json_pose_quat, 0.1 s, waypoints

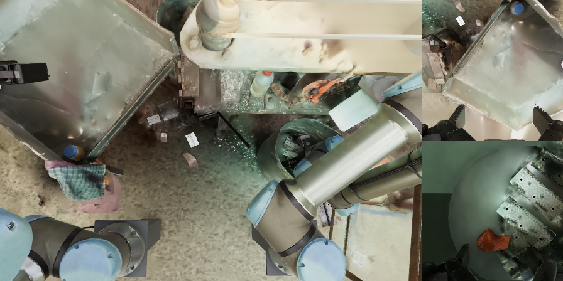R 288 -373 164, -7 20 -98, 24 -95 -21, 76. L 370 327 905, 49 1 -87, -1 100 0, 88. Camera 158 4 1351, 19 -2 -98, 0 -100 2
{"right": {"position": [0.288, -0.373, 0.164], "rotation": [0.103, -0.987, -0.123, 0.024], "gripper": 0.076}, "left": {"position": [0.370, 0.327, 0.905], "rotation": [0.251, -0.005, 0.968, 0.004], "gripper": 0.088}}

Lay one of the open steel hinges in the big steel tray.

{"right": {"position": [0.297, -0.382, 0.222], "rotation": [0.102, -0.987, -0.123, 0.024]}}
